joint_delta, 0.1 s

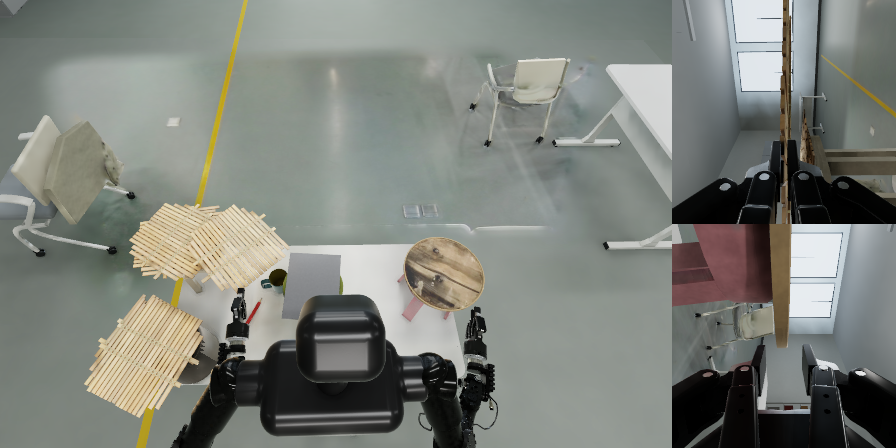R joints -33 -8 114 74 -64 22 37, 250 -527 250, 97 -26 0, 0 0 100, 31. L joints 33 20 -71 -110 59 22 -27, 321 313 301, 100 4 3, 3 2 -100, 7. Camera -95 5 1431, 52 -3 -85, -2 -100 2

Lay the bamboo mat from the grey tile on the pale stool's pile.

R500500500500500500500501 L461481472524478522527493
